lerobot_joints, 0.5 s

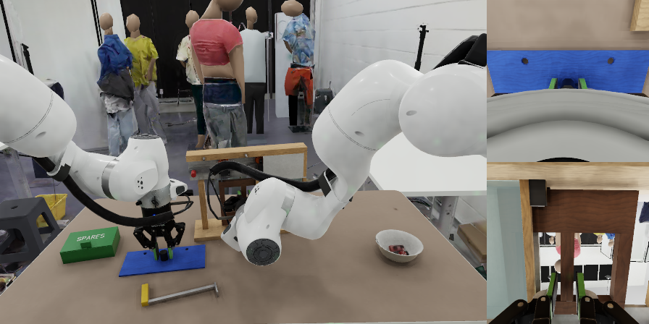R joints 30 17 15 -125 -132 124 -29, 595 -18 128, 99 10 -14, -10 100 0, 26. L joints -1 3 -22 -135 2 138 -29, 465 215 23, 1 1 -100, 9 -100 -1, 34. Camera -268 -27 581, 93 1 -37, -1 -100 -4
{"right_j1.pos": 29.8, "right_j2.pos": 17.2, "right_j3.pos": 14.6, "right_j4.pos": -124.8, "right_j5.pos": -132.3, "right_j6.pos": 124.4, "right_j7.pos": -29.4, "right_grip.pos": 30, "left_j1.pos": -0.7, "left_j2.pos": 2.9, "left_j3.pos": -22.5, "left_j4.pos": -135.1, "left_j5.pos": 1.9, "left_j6.pos": 138.3, "left_j7.pos": -29.3, "left_grip.pos": 39}

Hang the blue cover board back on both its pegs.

{"right_j1.pos": 30.7, "right_j2.pos": 13.8, "right_j3.pos": 15.4, "right_j4.pos": -129.0, "right_j5.pos": -130.6, "right_j6.pos": 123.0, "right_j7.pos": -29.0, "right_grip.pos": 30, "left_j1.pos": -0.7, "left_j2.pos": 2.9, "left_j3.pos": -22.5, "left_j4.pos": -135.1, "left_j5.pos": 1.9, "left_j6.pos": 138.4, "left_j7.pos": -29.4, "left_grip.pos": 38}
